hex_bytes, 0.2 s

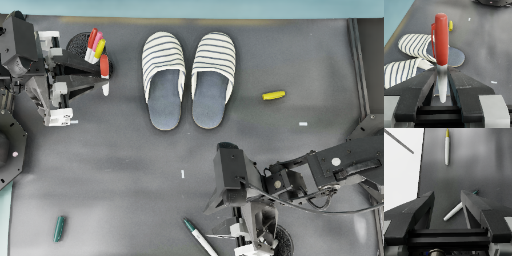R 26 585 10, -70 65 -29, -6 35 94, 32. L -160 538 249, 87 44 23, 25 0 -97, 10. Camera 784, -1 96 28, 100 1 0

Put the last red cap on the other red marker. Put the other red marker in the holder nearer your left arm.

7D782585D7CE7338978297D76CA7CB8D47DC784FFF
